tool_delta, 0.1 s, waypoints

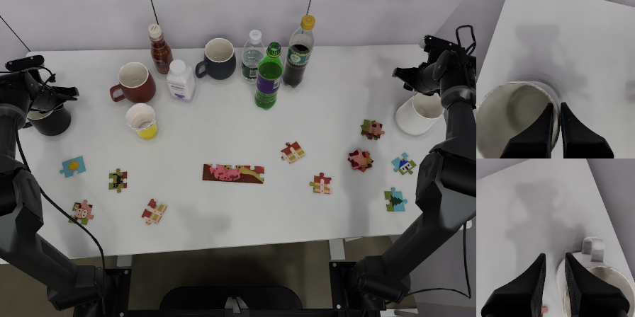R 465 752 489, 13 90 41, 94 1 -33, 21. L -447 772 439, -13 91 38, 95 1 30, 8. Camera 848, 2 94 35, 100 -2 0

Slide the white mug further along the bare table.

R498505471500501501524 L506500503500500500492
